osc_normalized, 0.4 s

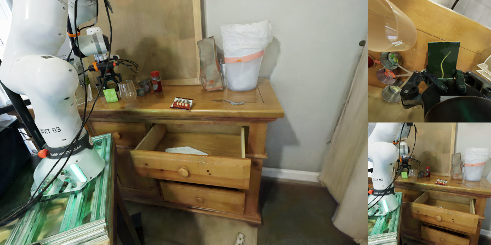R 125 591 49, 1 0 -100, -97 24 -1, 68. Camera 224 -584 354, 24 85 -47, 94 -32 -11

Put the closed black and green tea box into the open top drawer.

[0.003, 0.001, 0.264, 0.000, 0.000, 0.000, 0.36]
